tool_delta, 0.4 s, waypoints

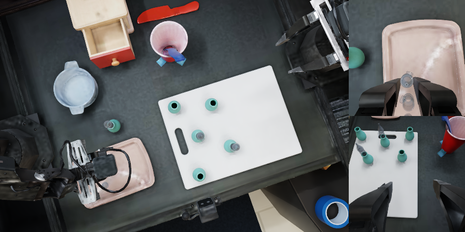R 244 534 178, -70 65 -29, -39 0 92, 61. L -190 705 -68, 36 93 11, 29 0 -96, 19. Camera 753, 0 100 9, 100 0 0

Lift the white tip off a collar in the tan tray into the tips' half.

L507501482500500500491
